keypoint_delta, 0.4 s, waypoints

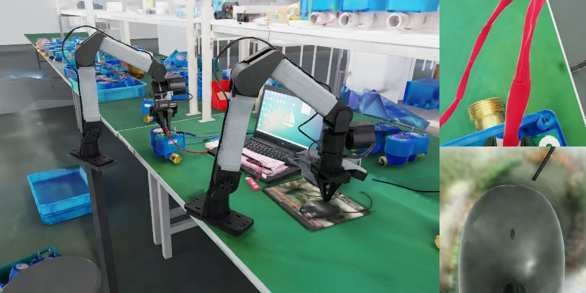R 299 491 849, 2 100 0, 26 0 -97, 0. L -191 417 1199, 24 75 -62, -94 2 -33, 12. Camera 544, 0 37 93, 100 0 0

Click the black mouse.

R502522500490501498490501498 L500500500511500504489500496
